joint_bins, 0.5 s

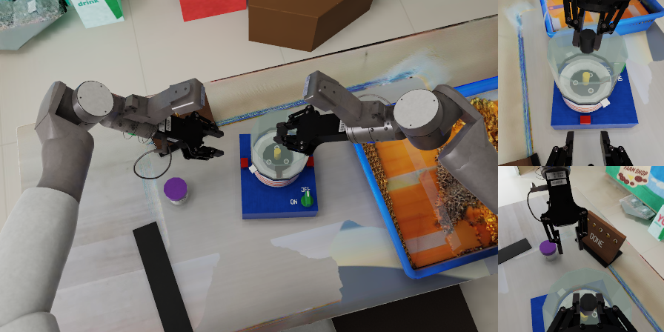R joints 38 60 -39 -102 44 36 38, 489 -145 207, 41 70 -58, 86 -51 0, 20. L joints -84 10 105 -33 -60 -9 -77, 527 -27 164, -23 -73 -64, -96 29 0, 33. Camera 160 26 985, 34 -11 -93, -31 -95 0

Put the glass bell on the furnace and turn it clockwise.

128 127 128 129 127 128 128 0 128 128 128 128 128 128 128 122
